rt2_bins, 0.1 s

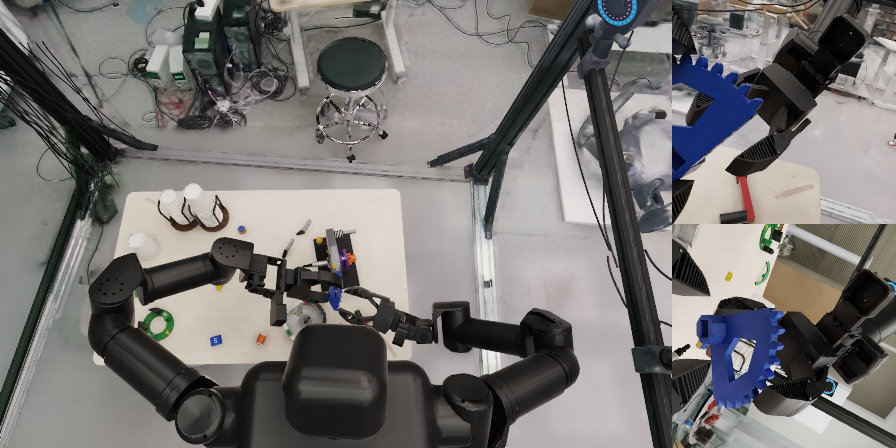R 271 -21 167, 36 93 0, 84 -32 45, 50. L 290 -6 193, -11 -89 -44, -21 46 -86, 89. Camera 48 -5 1288, 38 0 -93, 0 -100 -1

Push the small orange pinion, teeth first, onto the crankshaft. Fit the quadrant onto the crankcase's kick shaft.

0 129 130 128 128 128 128 120 128 128 128 128 128 128 125
